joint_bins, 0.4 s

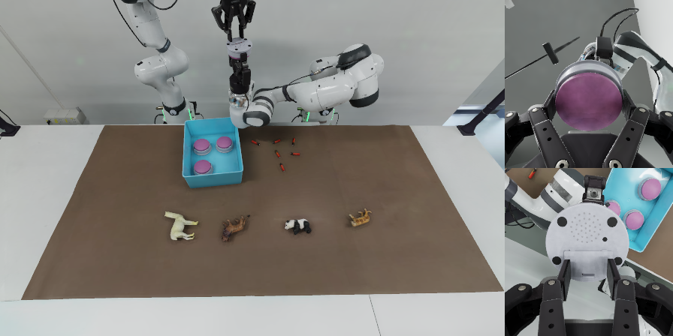R joints 34 -14 15 -84 5 71 23, 247 -54 508, 0 2 -100, 48 -88 -2, 40. L joints 7 57 -72 -126 -109 57 -144, 264 -45 478, 1 1 100, -92 -39 2, 80. Camera 1052 -27 891, -58 3 -81, 2 100 2

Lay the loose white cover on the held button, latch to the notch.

128 127 128 127 128 128 128 36 128 128 128 128 128 128 128 115
